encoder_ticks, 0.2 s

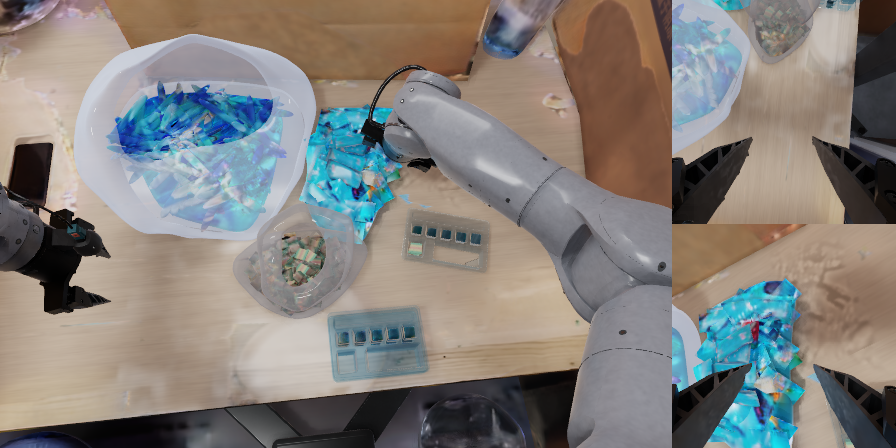R joints -27 -55 10 -69 138 18 -61, 565 -187 87, 34 -2 -94, -48 -87 -15, 70. L joints -49 -45 88 -105 -59 3 -38, 349 293 163, 2 -23 -97, -100 -9 1, 70. Camera 94 -31 848, 41 -4 -91, -10 -99 0
1745,1419,2164,1262,3621,2256,1359,70,1493,1536,3053,856,1381,2087,1621,70

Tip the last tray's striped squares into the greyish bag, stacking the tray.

1732,1435,2183,1248,3661,2215,1328,69,1493,1536,3053,856,1381,2087,1621,70
